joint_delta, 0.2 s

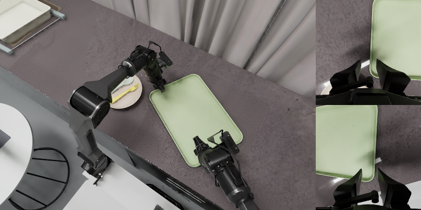R joints 55 86 -66 -11 61 86, 222 -58 59, 25 8 -97, -44 -88 -18, 39. L joints 0 102 -83 -7 62 29, 396 266 51, 23 -8 -97, -46 -89 -3, 42. Camera -14 -10 802, 38 26 -89, 55 -83 0

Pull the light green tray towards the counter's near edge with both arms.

R511505479485556521499 L497492476495547503499
